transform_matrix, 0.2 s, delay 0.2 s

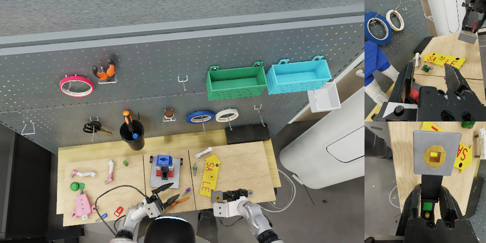R 213 -192 116, 40 32 -86, 89 11 45, 26. L 212 23 161, 59 -81 -2, -71 -50 -50, 47. Camera 75 -10 1257, 36 2 -93, 8 -100 1
right matrix: -0.236 0.887 0.397 0.213 0.942 0.109 0.318 -0.192 0.239 0.449 -0.861 0.116; gripper: 0.026
left matrix: -0.387 -0.708 0.591 0.212 -0.310 -0.504 -0.806 0.023 0.869 -0.495 -0.024 0.161; gripper: 0.047

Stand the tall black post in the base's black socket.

right matrix: -0.243 0.585 0.774 0.223 0.874 -0.213 0.436 -0.152 0.420 0.782 -0.460 0.161; gripper: 0.000
left matrix: -0.682 -0.617 0.392 0.206 -0.467 -0.045 -0.883 -0.015 0.563 -0.785 -0.258 0.195; gripper: 0.056
